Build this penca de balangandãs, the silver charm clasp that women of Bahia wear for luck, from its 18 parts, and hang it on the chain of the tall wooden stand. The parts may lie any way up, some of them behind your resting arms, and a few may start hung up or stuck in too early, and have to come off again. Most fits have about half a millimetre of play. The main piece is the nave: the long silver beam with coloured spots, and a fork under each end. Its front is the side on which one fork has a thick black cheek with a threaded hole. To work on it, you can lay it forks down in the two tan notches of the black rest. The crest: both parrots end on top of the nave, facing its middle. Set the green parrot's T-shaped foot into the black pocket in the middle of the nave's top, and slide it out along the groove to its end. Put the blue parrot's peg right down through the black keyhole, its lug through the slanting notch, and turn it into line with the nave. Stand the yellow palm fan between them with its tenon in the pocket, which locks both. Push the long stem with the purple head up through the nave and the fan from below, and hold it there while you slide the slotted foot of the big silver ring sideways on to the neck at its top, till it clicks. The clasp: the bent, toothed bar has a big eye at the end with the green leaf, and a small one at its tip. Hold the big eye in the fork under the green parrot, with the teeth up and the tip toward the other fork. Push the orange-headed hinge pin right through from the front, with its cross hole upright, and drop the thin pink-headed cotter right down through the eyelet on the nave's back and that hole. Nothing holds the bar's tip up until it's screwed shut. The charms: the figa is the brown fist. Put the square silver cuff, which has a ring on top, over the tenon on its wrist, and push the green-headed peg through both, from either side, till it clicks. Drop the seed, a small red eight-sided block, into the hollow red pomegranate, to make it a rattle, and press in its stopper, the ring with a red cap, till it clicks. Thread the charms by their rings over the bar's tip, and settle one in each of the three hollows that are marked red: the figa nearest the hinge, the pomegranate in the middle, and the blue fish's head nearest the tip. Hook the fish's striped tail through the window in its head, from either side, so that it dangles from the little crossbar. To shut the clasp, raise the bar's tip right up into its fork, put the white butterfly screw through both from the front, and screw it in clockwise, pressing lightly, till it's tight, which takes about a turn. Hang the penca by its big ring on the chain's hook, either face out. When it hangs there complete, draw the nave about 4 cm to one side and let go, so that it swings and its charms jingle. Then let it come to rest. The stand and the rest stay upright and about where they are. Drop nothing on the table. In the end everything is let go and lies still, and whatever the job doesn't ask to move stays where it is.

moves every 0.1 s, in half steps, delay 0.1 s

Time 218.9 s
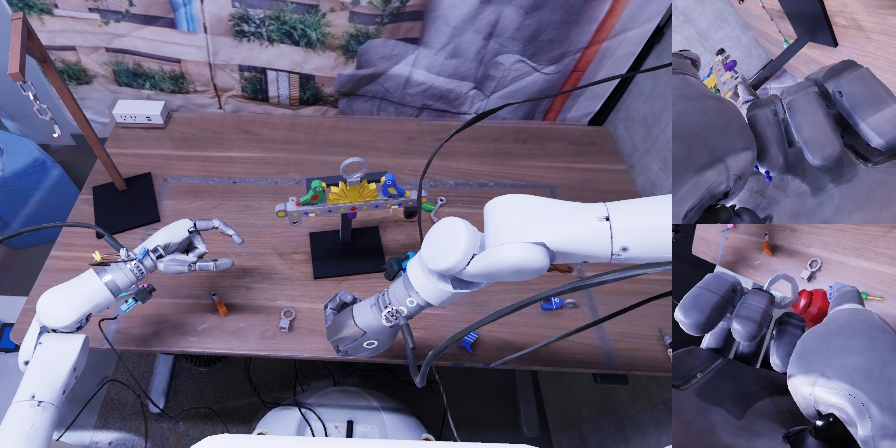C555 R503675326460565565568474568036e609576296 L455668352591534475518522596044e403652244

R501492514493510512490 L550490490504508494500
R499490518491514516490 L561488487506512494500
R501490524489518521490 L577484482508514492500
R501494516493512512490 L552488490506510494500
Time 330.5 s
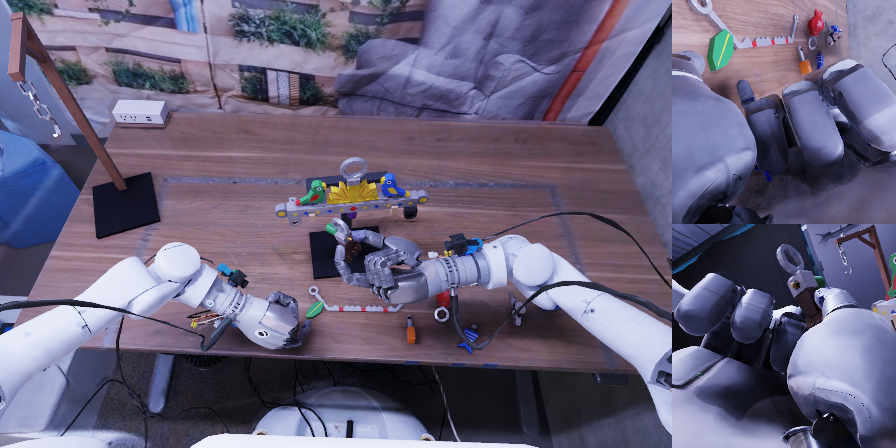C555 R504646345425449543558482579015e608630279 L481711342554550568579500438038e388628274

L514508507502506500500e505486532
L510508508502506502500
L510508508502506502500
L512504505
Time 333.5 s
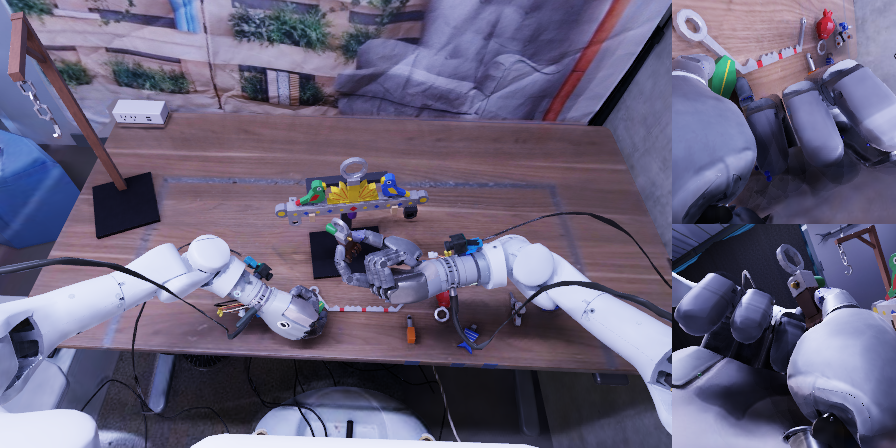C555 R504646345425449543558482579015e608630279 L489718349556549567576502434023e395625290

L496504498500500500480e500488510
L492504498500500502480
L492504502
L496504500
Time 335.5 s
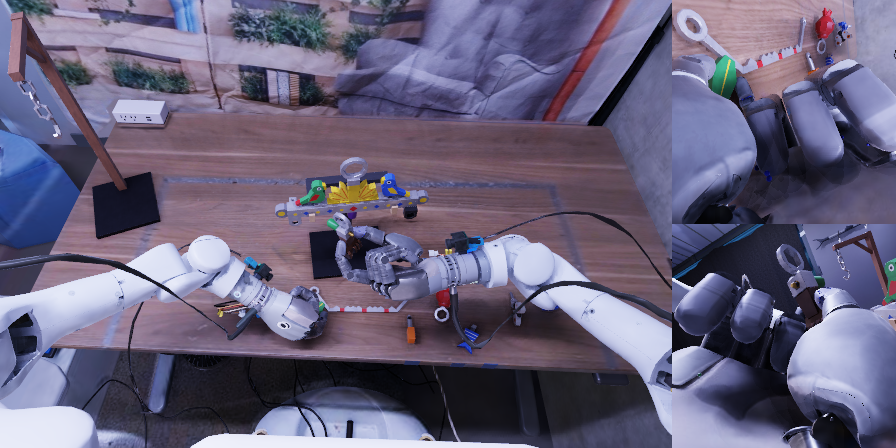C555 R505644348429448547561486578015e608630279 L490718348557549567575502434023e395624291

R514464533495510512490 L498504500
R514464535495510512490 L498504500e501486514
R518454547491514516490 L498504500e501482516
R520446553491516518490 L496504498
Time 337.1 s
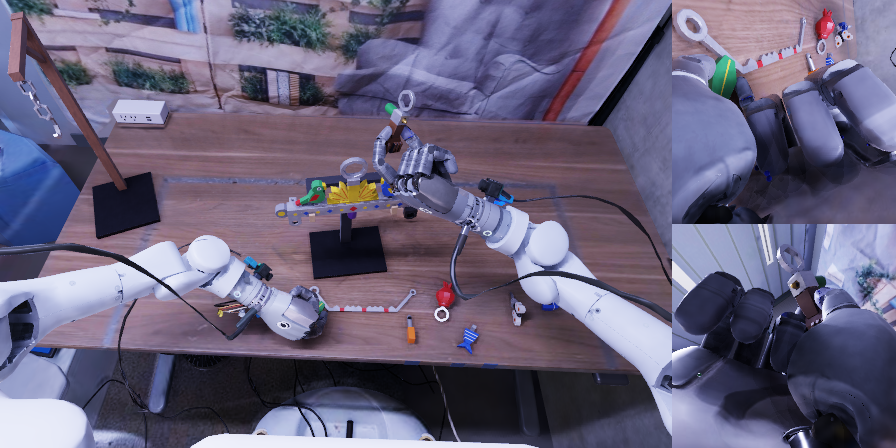C555 R525616379473444578579533551015e609630277 L490718349556549567575502434023e395619295

R548470542489514521490 Le503486514
R550472544487514523490 L498502498
R548474542487512521490
R552478538487512521490
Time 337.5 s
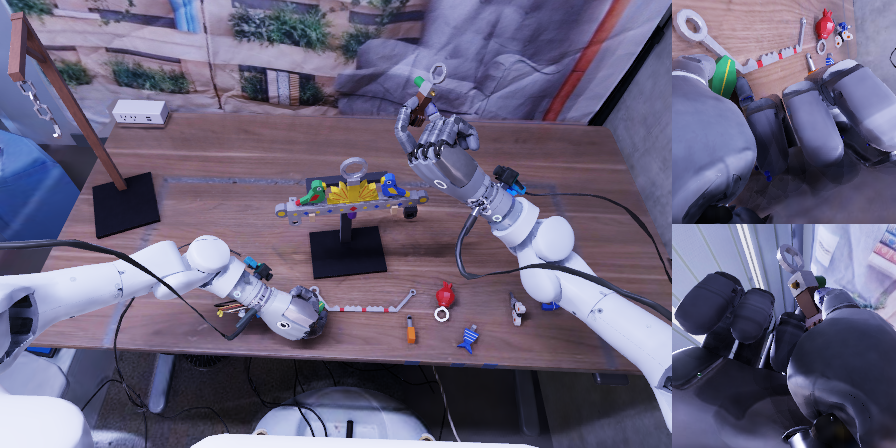C555 R535611388489449585578549540015e610630276 L489718349556549567575502434023e396618296

R558480537487512521490
R552486534487510521490
R554488534487510521490 Le505488512
R558490535487512523490 Le505486512
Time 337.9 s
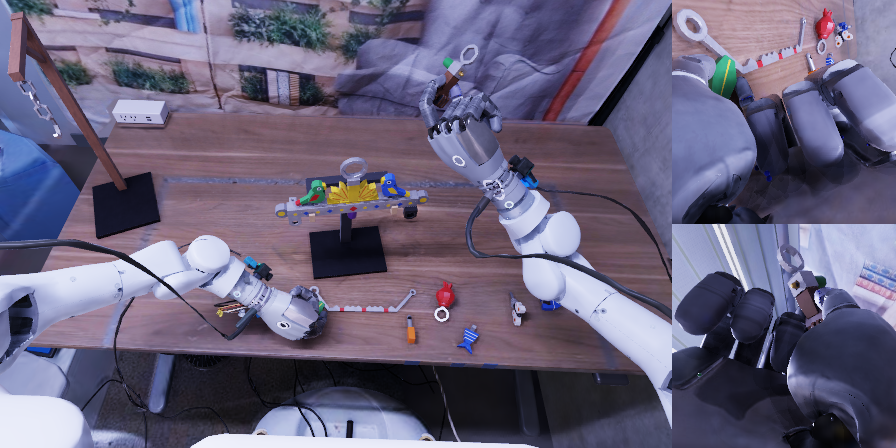C555 R545608395503457590572564528015e611630276 L489718349556549567576502435023e396618296

R553490532489510521490 L498504498
R553496530487510521490
R559500529485510525490
R551502524487508521490
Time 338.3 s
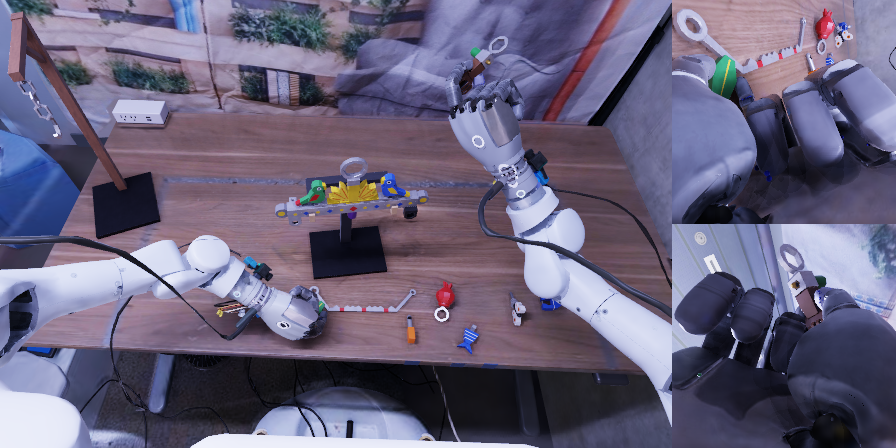C555 R557607402516467593562576516015e611630275 L489718349556549567575502434023e396616298

R551504524487508521490
R559506527485510525490e499510488
R553504522489508521490e498510490 Le505488512
R551510518489508523490 Le505486514
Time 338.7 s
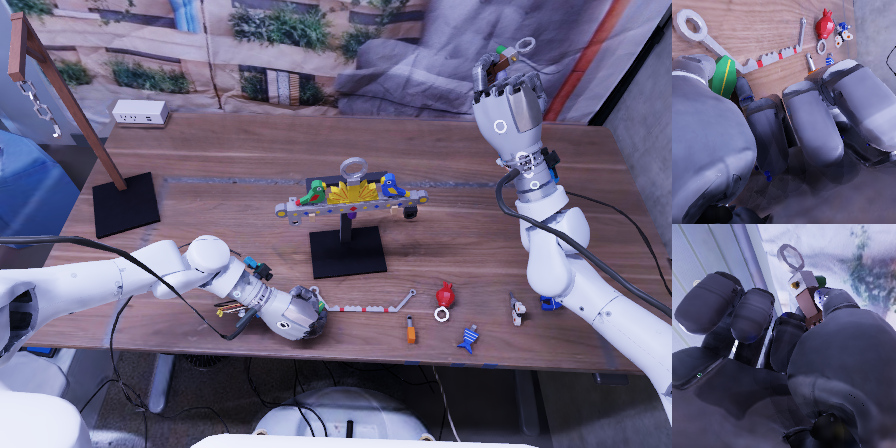C555 R568609407526480595550586504015e611631273 L489718349556549567576502435023e396616298

R559518519485508527490 L498502498
R545516516487506521490 L498502498
R547516514489506521490 L498504498
R557522517485508527490 L500504498
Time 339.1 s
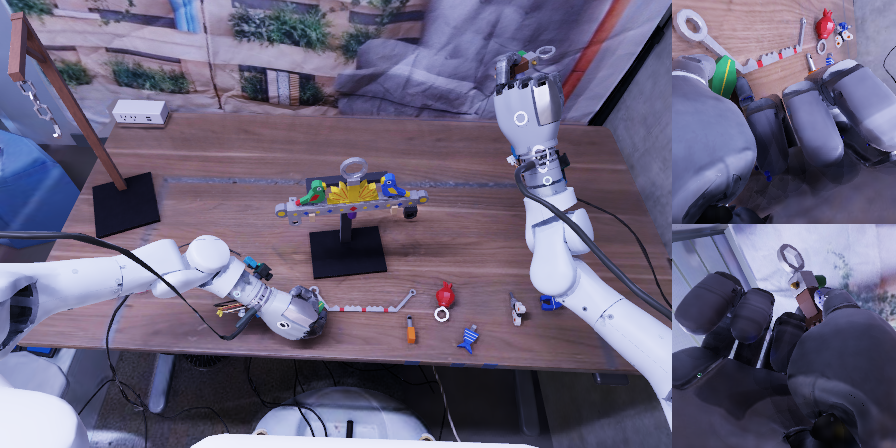C555 R578613411533494594536593494015e611632272 L489718349556549567575502434023e397614299

R547518514489506521490
R540522508489504521490 L500502498
R550532510485506529490 L500502498
R538526506489506521490 L500504498e505490512
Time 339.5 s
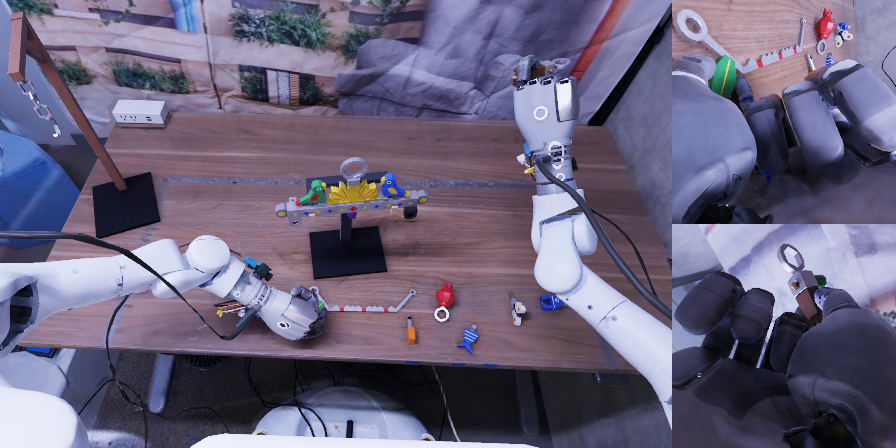C555 R588618414536509593519597483015e612632271 L489718349556549567575502434023e397614299

R536526504491504520490 L500504498e507488512
R546536508487506531490 L498502498
R536528504489506523490 L498502498
R528528501489504523490 L500504498
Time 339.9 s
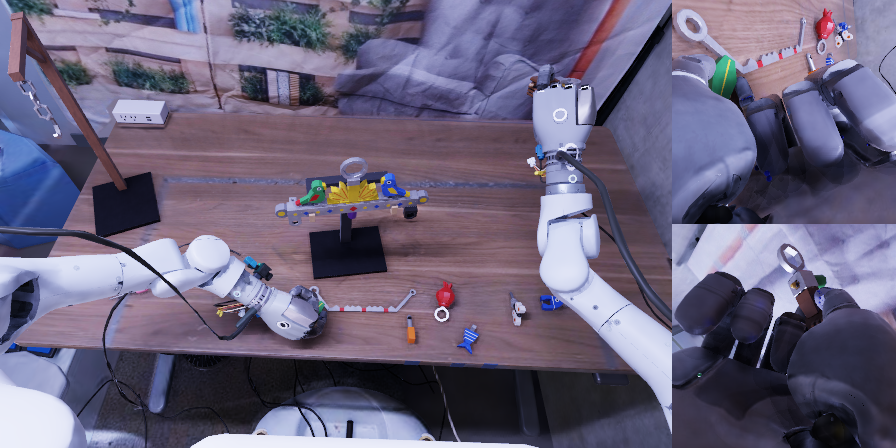C555 R597625415537524590501597474015e612633269 L489718349556549567575502434023e397613300

R538542500487504531490 L500504496
R530532501491504520490e495514488 L498502496
R526532499491502522490e493516488 L500502498
R536546498487504533490 L500504498e504492510
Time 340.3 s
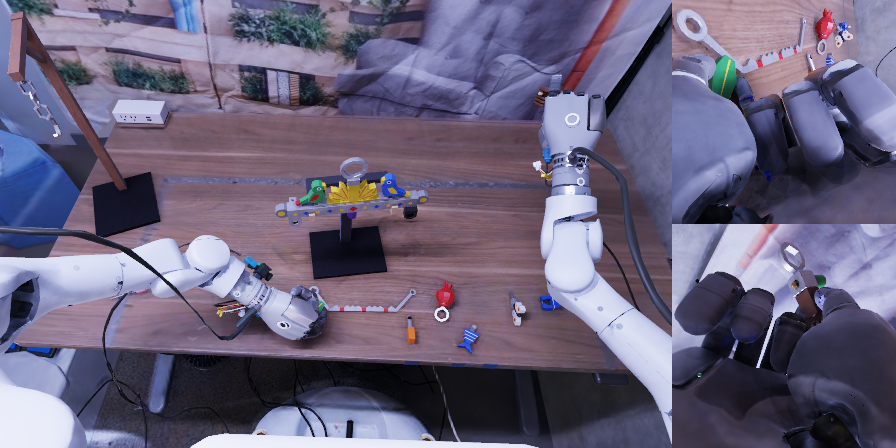C555 R602633416534537586484593466015e612635267 L489718349556549567575502434022e397613301

R544558494486506537490 L500504496e506490510
R532554493488506537490 L498504496
R528556489488506537490 L498502498
R523556487488504539490 L500502498
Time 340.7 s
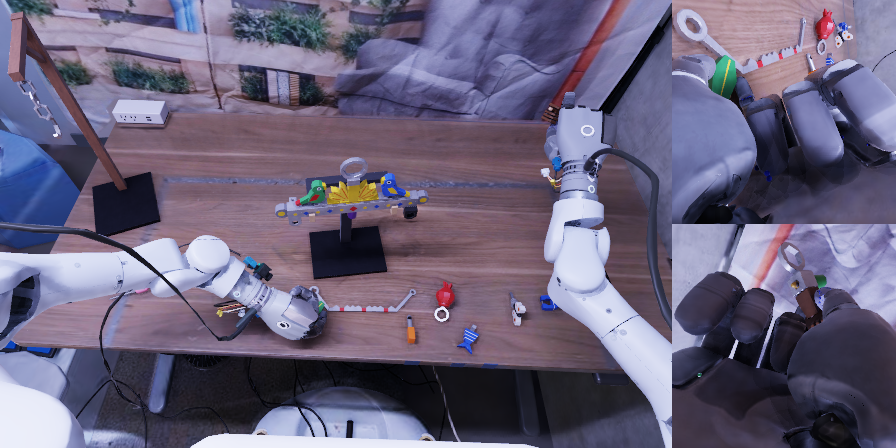C555 R609645414526553581461582459015e611637264 L489718349556549567575502434022e398612302

R521556485488504539490 L500504496
R521554485488504539490 L498504496
R515554483490504539490 L498502498
R513550481492504538490 L500502498
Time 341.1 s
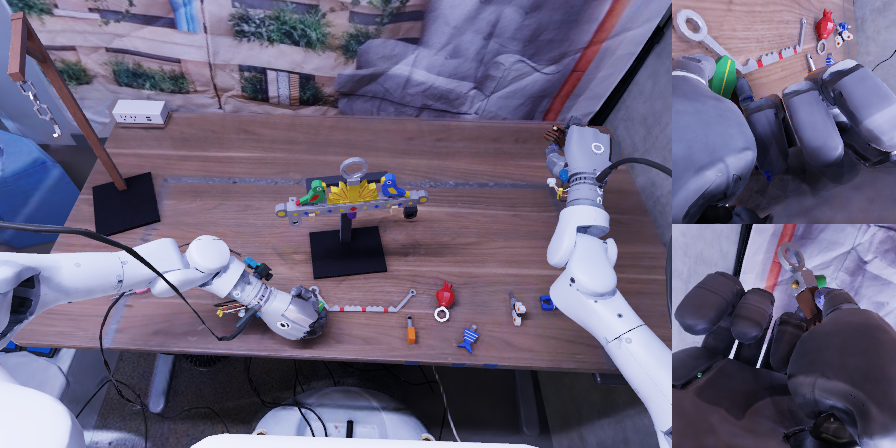C555 R613657412511566575439564453015e610640261 L489718349556549567575503434022e398612302

R507530488495502522490 L500504496
R507524488495504520490 L498504496e506490510
R503526488495504524490 L498502498e507488512
R503530486495502524490 L498502498
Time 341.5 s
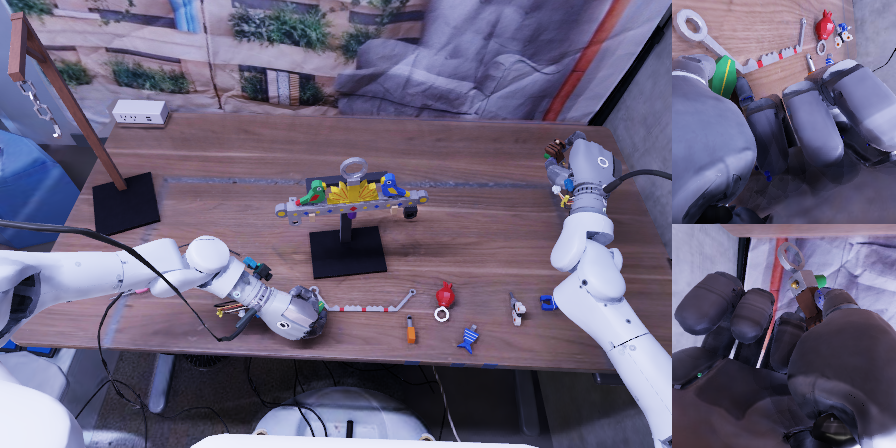C555 R614664409500570571427549452015e609642258 L489718349556549567576502435022e398611302

R504518492497502514490 L500504496
R506512494499502512490 L500504496
R502512494499502512490 L498502496
R502514492499502512490 L498502496
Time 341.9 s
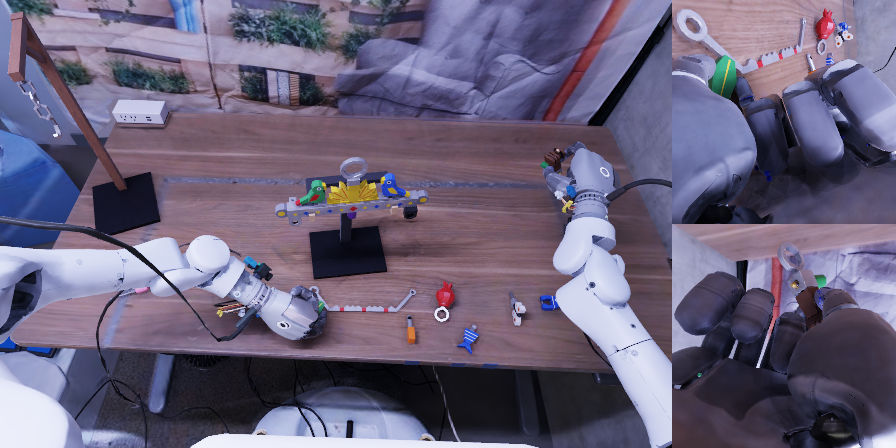C555 R614669407492572569422539451015e608644256 L489718349556549567575502434022e398610303

R502514492499502512490 L500504496
R502512492499502512490 L500504496
R500510494499502512490 L498502496
R500508496498502510490 L498502496
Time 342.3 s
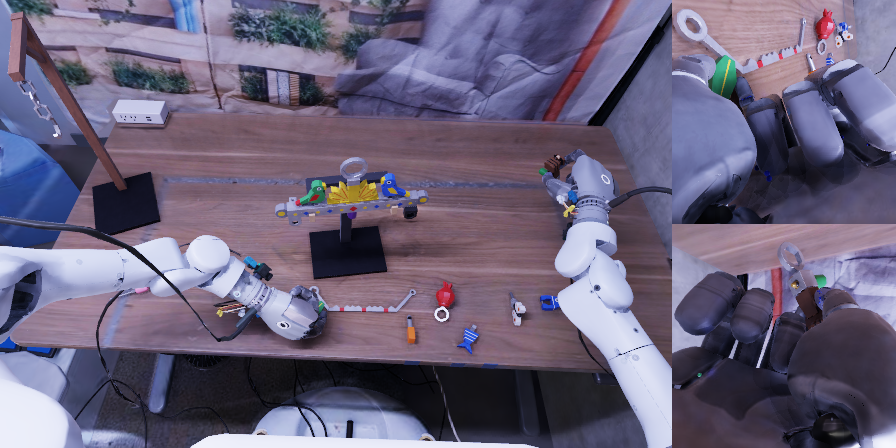C555 R614672405487572569418532452015e607645255 L489718349556549567575503434022e398610303

R502504498 L500504496e506492510
L500504496e506492510
L498504496
L498502498
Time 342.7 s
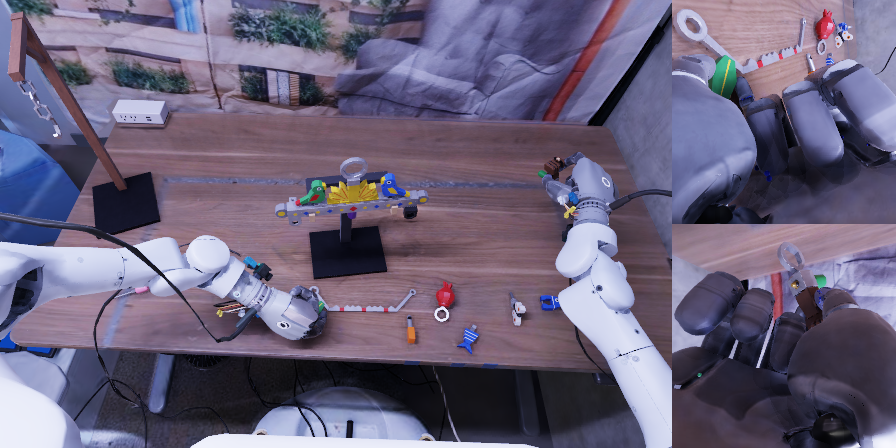C555 R614673405486572568417529452015e606645255 L489718349556549567576502434022e399609304

L498502496
L498504496
L500504496
L500502496
L498502496
L498504496
L500504496
L500502496
L498502496
R497518488497502516490 L498504496
R495538478493504532490 L500504496
R497544472494506538490 L500502496
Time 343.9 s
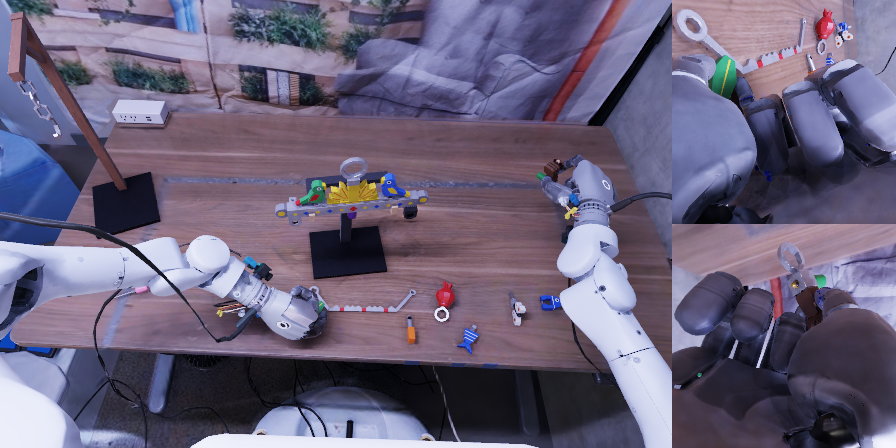C555 R614675404480571567415521452015e606646254 L489718349556549567575503434022e399609304

R499538472494506538490 L498502496
R499534472494506540490 L498504496
R499532470496508540490 L500504496
R499532468496510538490 L500502496
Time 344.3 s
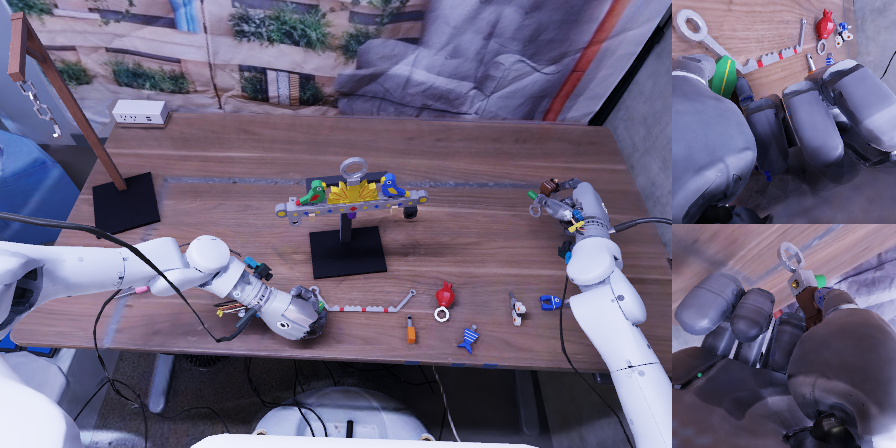C555 R612683398463566565411494455015e603650250 L489718349556549567575503434022e399609304

R499532468496510538490 L498502496
R497528468496510538490 L498504496e506492510
R499526468496510538490 L500504496e506492510
R498524466496510538490 L498504496
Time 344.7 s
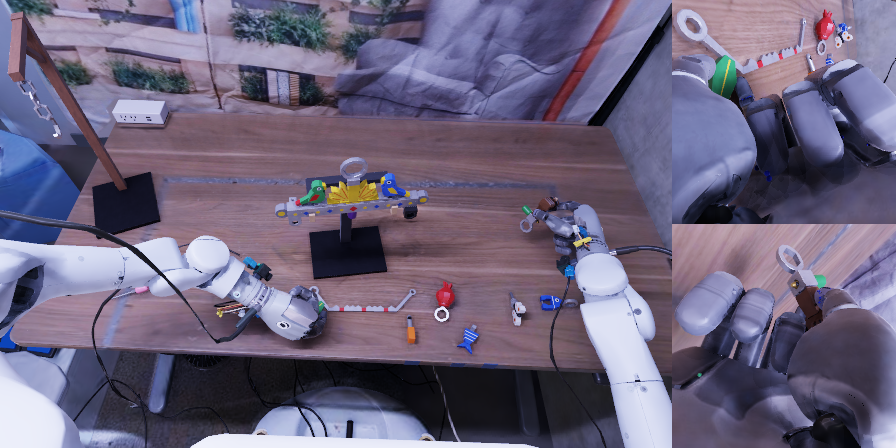C555 R611690392450556566414467462015e598654245 L489718349556549567576502435022e399609304

R498522466496510538490 L498502496
R498520464496510538490 L498502496
R498518464496512538490 L500504496
R500516464496512538490 L500504496
